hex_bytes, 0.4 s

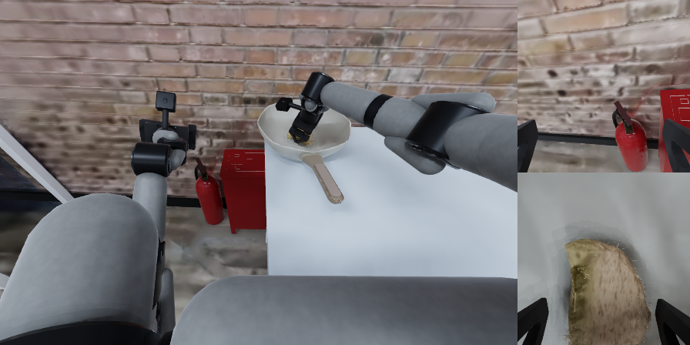R 152 435 619, -5 93 37, 51 -30 81, 75. L -247 355 519, -19 35 92, 97 21 12, 89. Base. Camera 478, 0 72 70, 100 0 0

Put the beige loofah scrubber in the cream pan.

8377C75D081B81D7F526D800800800800800800028800800800
